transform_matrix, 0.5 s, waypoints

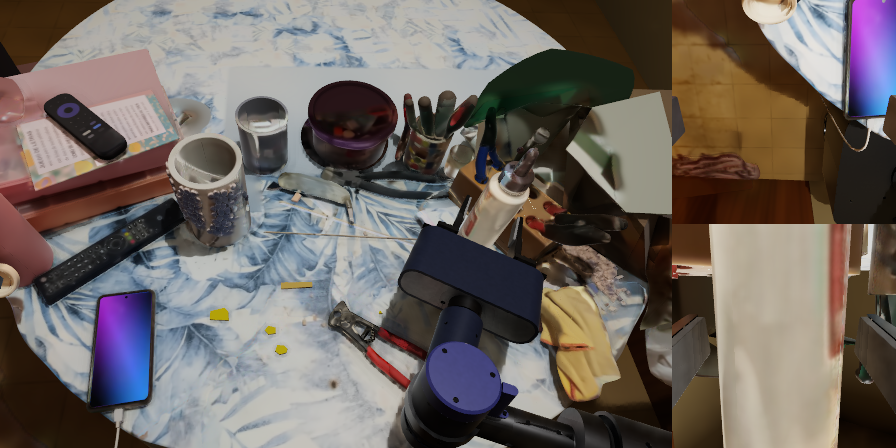R 525 -133 111, 85 -49 -22, 50 87 0, 66. L 413 479 197, 1 2 -100, 1 -100 -2, 90. Camera 212 146 618, 51 -11 -85, -8 -99 8
right matrix: -0.189 0.500 0.845 0.525 0.105 0.866 -0.489 -0.133 -0.976 -0.004 -0.216 0.111; gripper: 0.066
left matrix: 1.000 0.009 0.006 0.413 0.009 -1.000 0.016 0.479 0.006 -0.016 -1.000 0.197; gripper: 0.090

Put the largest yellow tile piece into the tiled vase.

right matrix: -0.189 0.500 0.845 0.515 0.105 0.866 -0.489 -0.127 -0.976 -0.004 -0.216 0.113; gripper: 0.080
